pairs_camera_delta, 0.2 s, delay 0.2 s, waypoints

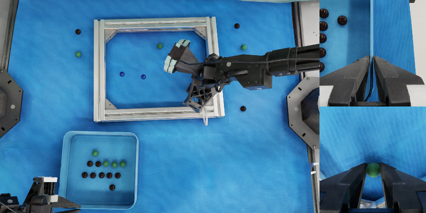R 102 -54 809, -19 12 97, 47 -86 20, 14. L -207 248 686, 71 16 69, -2 98 -21, 3. Camera 791, 3 -21 -98

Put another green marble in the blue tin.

R: position x=+0 y=-3 z=-15 rotation rx=-0.1 ry=+0.0 rz=-0.1 grip=-11 | L: position x=+1 y=+0 z=+0 rotation rx=+0.1 ry=+0.0 rz=+0.1 grip=-3
